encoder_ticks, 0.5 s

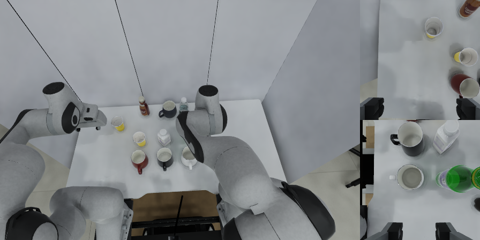R joints -10 -39 37 -159 28 122 -41, 305 -155 265, -3 1 -100, 100 1 -3, 34. L joints -4 -40 15 -157 11 118 46, 324 370 314, 0 0 -100, 2 -100 0, 78. Camera -151 -41 1105, 53 -1 -85, -6 -100 -2
1929,1608,2473,237,2363,3436,1578,34,1999,1592,2221,261,2174,3386,2574,78

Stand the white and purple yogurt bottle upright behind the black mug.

1906,1578,2441,211,2347,3440,1556,34,1999,1592,2221,261,2174,3386,2574,78
